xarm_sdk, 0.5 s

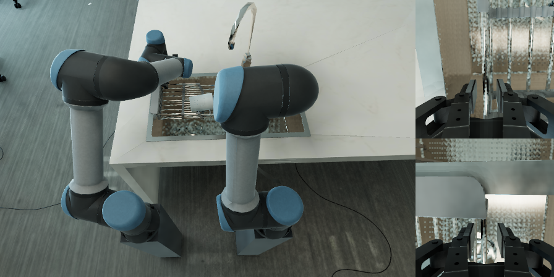R 501 -94 -10, 12 0 -99, -99 0 -12, 26. L 690 191 0, 0 0 -100, -100 2 0, 24. Camera -192 -20 989, 49 0 -87, -3 -100 -2
right.set_servo_cartesian([500.7, -93.8, -10.2, -173.0, 0.2, -90.2])
right.set_gripper_position(263)
left.set_servo_cartesian([690.2, 190.9, -0.2, -179.9, 0.2, -90.9])
left.set_gripper_position(236)

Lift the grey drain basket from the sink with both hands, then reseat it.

right.set_servo_cartesian([500.2, -93.4, 96.0, -173.1, 0.2, -90.3])
right.set_gripper_position(303)
left.set_servo_cartesian([689.1, 192.3, 103.9, -180.1, 0.2, -90.8])
left.set_gripper_position(278)
